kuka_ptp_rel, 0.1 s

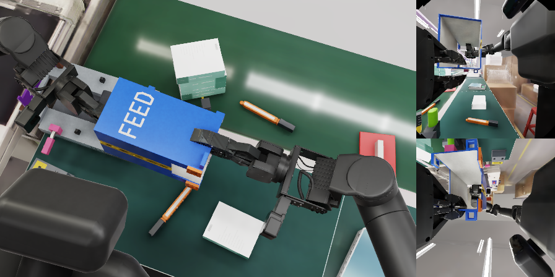R joints -93 -83 103 -112 27 -57 -30, 310 -102 419, 1 100 7, 0 -7 100, 4. L joints 89 123 71 -92 -47 -61 44, 313 68 290, -28 -96 -7, -1 7 -100, 30. Camera 51 -217 1200, 32 11 -94, 34 -94 0

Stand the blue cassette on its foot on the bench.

R: GRIP(0.0)
L: PTP_REL {A1 -0.04, A2 -0.13, A3 0.01, A4 -0.74, A5 0.49, A6 0.77, A7 -1.00}
L: GRIP(28.8)
